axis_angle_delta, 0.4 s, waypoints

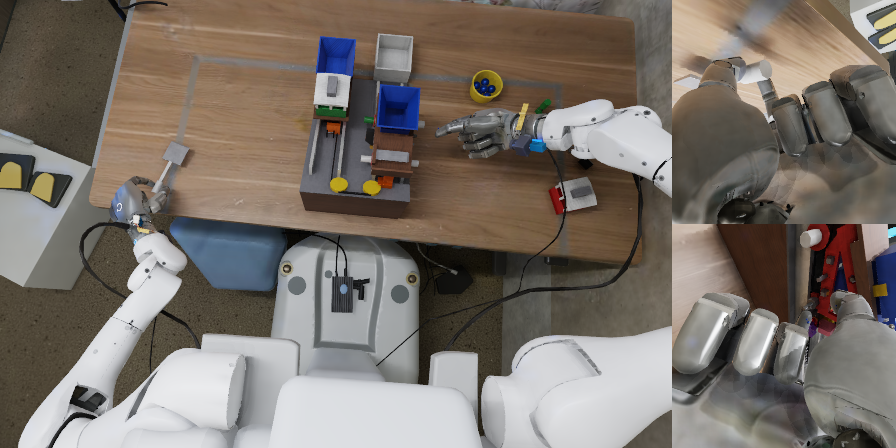R 492 -151 202, -32 90 -29, -32 18 93, 26, tips -61 -143 236, -58 -178 236, -29 -143 139, -8 -144 134, 11 -149 126. L 370 519 33, 45 -8 -89, 24 97 3, 14, tips -61 154 218, -60 178 219, -33 153 124, -12 156 120, 8 161 112. Camera 107 43 1037, 20 2 -98, 8 -100 0

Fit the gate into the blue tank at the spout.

right position: 8.6 3.9 2.9; rotation: -0.35 0.01 -0.94 0.1; gripper: 2.8; thumb: 0.0 0.0 0.0; index: 0.0 0.0 0.0; little: 0.0 0.0 0.0
left position: 7.5 6.2 4.2; rotation: 0.72 -0.10 -0.69 6.9; gripper: 0.0; index: 0.0 0.0 0.0; ring: 0.0 0.0 0.0
